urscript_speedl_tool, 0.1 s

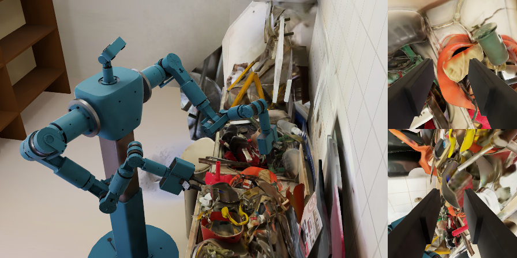R 27 1098 1196, 85 52 10, -50 85 -17, 26. L 379 1210 1508, 23 96 -14, -51 0 -86, 37. Base. Head 21 48. Camera 1366, 0 56 83, 100 0 0

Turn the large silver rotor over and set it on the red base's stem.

speedl(in_tool([-0.228, -0.128, 0.171, 0.60, -0.07, 0.13]), a=5) # right
rq_move(164) # right
speedl(in_tool([0.095, -0.005, 0.067, 0.02, 0.14, -0.05]), a=5) # left
rq_move(128) # left
set_base([0.000, 0.000, 0.00])
set_head([0.00, 0.00])
